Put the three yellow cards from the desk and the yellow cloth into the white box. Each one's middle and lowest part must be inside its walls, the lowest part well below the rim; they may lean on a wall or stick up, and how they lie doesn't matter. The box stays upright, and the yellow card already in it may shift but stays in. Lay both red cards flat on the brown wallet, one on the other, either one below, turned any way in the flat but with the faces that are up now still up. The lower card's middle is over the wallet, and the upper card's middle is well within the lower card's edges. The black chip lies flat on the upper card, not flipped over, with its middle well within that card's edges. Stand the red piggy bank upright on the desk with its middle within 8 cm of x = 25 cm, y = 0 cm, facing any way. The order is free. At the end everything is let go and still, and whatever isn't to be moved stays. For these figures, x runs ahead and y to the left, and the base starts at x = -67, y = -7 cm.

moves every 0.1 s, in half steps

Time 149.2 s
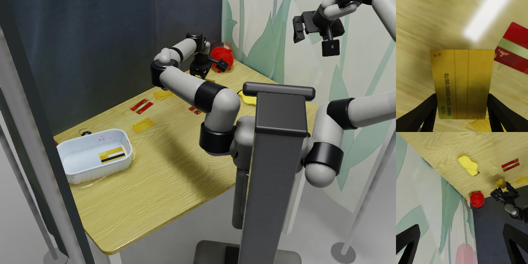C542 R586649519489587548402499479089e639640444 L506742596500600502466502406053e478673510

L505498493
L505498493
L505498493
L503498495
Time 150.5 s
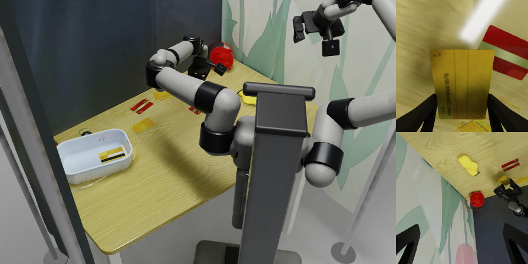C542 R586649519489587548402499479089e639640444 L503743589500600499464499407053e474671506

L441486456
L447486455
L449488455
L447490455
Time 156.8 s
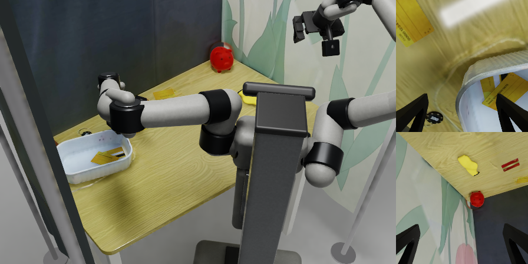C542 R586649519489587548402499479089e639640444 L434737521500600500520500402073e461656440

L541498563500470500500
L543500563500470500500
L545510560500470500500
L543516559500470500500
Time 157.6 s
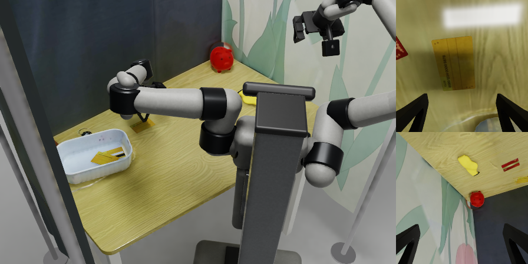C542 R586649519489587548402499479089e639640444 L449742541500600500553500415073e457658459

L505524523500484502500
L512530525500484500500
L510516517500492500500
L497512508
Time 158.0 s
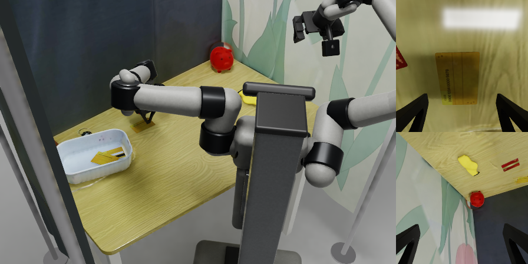C542 R586649519489587548402499479089e639640444 L451747544500600500560500420073e457660465

L491514505
L492520503
L499516504
L499514504
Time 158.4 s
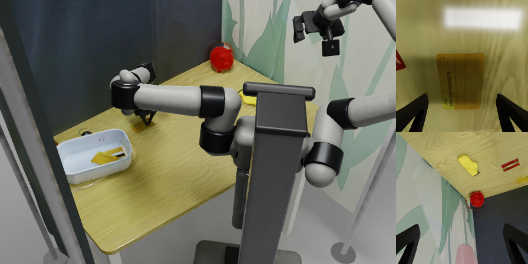C542 R586649519489587548402499479089e639640444 L450750544500600500561500421073e457661466

L497512505
L497510505
L498510502
L496510503
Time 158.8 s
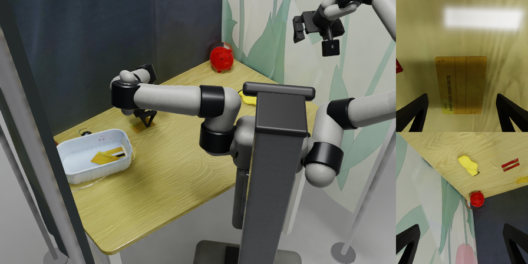C542 R586649519489587548402499479089e639640444 L450753544500600500561500421073e457661467

L496508503
L497504505
L499500504
L499498504
L497498505
L497498505
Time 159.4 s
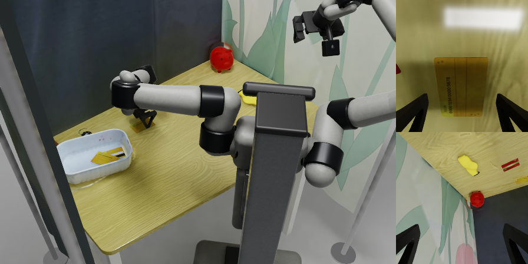C542 R586649519489587548402499479089e639640444 L450753544500600500561500421073e457662468

L499498504
hold
hold
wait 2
L498506498
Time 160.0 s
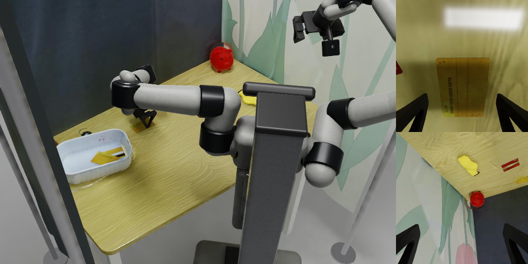C542 R586649519489587548402499479089e639640444 L450753545500600500562501421073e457662468

L497512496
L499516496
L501516496
L502512498
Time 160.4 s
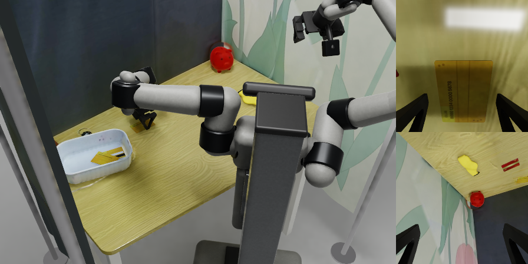C542 R586649519489587548402499479089e639640444 L449756545499600501562501421073e456662469

L500510498
L500508498
L500508498
L502506498
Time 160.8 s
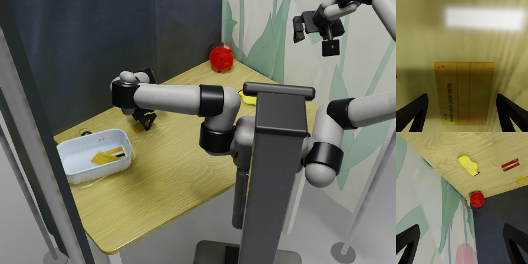C542 R586649519489587548402499479089e639640444 L449757545499600501562501421073e456662469

L502508498
L502508498500500500467
L502508498500500500467
L499506494500502502479
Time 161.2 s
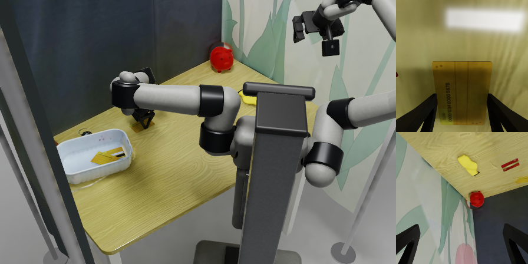C542 R586649519489587548402499479089e639640444 L449756545500600502562501422053e456662469

L501504492500502500487
L501504492498500500487
L501506494498502500487
L501498494
L501490492
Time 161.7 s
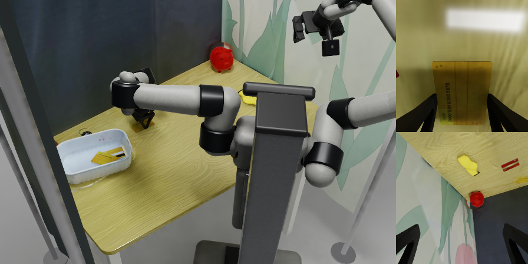C542 R586649519489587548402499479089e639640444 L449756545500600502562501422053e456662468

L501464494
L501438494
L496422499
L496420501
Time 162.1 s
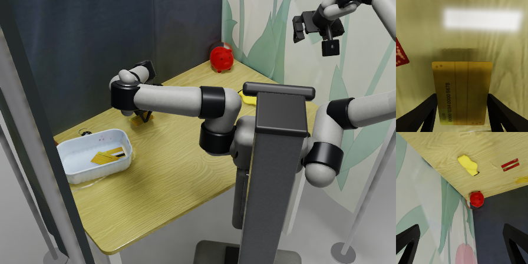C542 R586649519489587548402499479089e639640444 L450746544501600501562500421053e457660464

L498452498
L497480496
L499498494
L499500494
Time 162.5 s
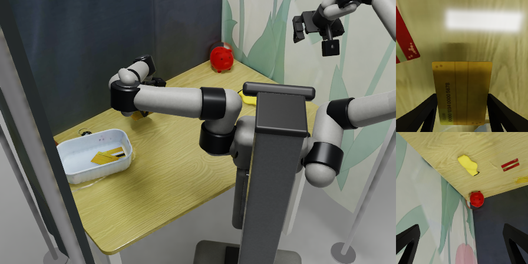C542 R586649519489587548402499479089e639640444 L450741545501600502561501421053e457659463

L499500494
L499500494
L499500494
L497500496
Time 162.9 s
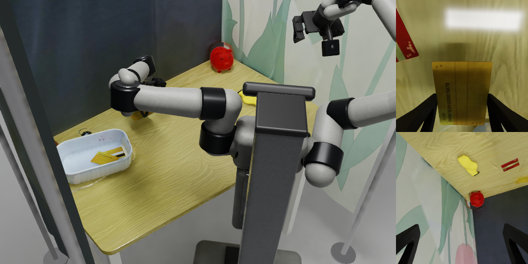C542 R586649519489587548402499479089e639640444 L450741544500600501561501421053e457659462

hold
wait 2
L487488478
L472478455
L460472443
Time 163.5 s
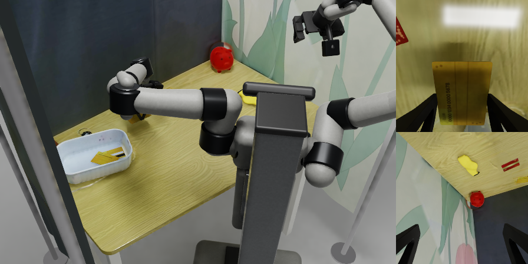C542 R586649519489587548402499479089e639640444 L447741539500600499562500421053e457658458

L460470447
L464480444
L464488444
L462492443
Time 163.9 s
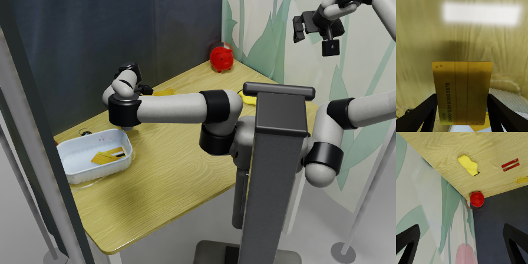C542 R586649519489587548402499479089e639640444 L439737528500600500562500421053e459657446

L464494443
L464494443
L464496443
L462496443
